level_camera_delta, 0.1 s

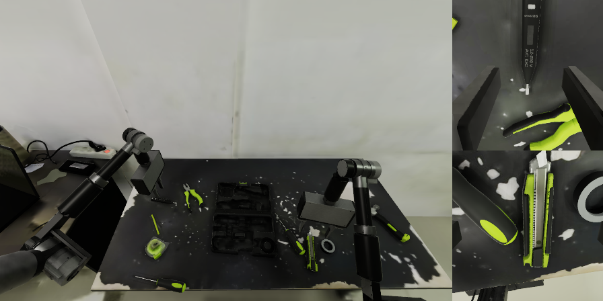R 318 689 309, -4 99 -16, 97 0 -23, 82. L -276 688 482, 8 100 -1, 14 0 99, 36. Base. Camera 774, 1 69 73, 100 -1 0

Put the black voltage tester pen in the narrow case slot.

R500500500500500500500 L504511498499500499501 B500500500
